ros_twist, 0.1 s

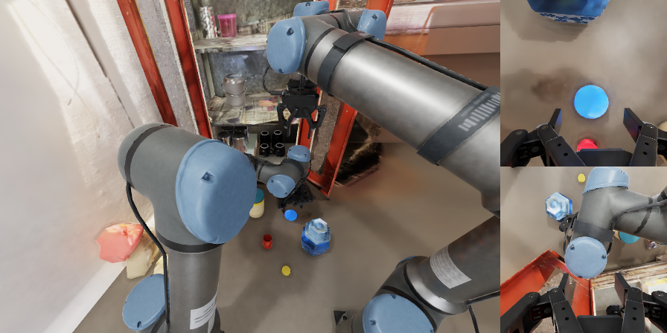R 429 -91 423, 0 -3 -100, 20 98 -3, 59. L 419 -100 49, 0 -1 -100, -36 93 -1, 78. Camera -112 -9 744, 75 12 -65, 11 -99 -6

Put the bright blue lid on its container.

right_twist: {linear: {x: 0.000, y: 0.000, z: 0.000}, angular: {x: 0.00, y: 0.00, z: 0.00}}
right_gripper: {position: 0.060}
left_twist: {linear: {x: 0.001, y: 0.003, z: -0.073}, angular: {x: 0.00, y: 0.01, z: 0.02}}
left_gripper: {position: 0.079}
